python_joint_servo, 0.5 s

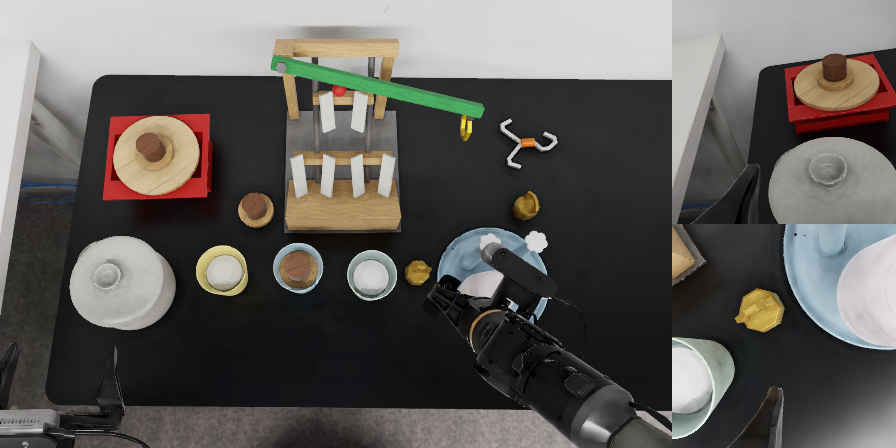R joints 36 83 -34 -24 35 90, 229 -190 164, 29 -7 -95, -56 -82 -11, 86. L joints 2 0 5 1 18 8, 177 305 241, 94 4 -33, -2 -98 -18, 100. Camera 149 -6 859, 28 -1 -96, -2 -100 0
right.servo_j([0.632, 1.457, -0.593, -0.425, 0.609, 1.570])
right.gripper.move(0.086)
left.servo_j([0.031, 0.001, 0.080, 0.009, 0.318, 0.145])
left.gripper.move(0.100)

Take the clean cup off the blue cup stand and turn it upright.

right.servo_j([0.602, 1.495, -0.653, -0.514, 0.736, 1.661])
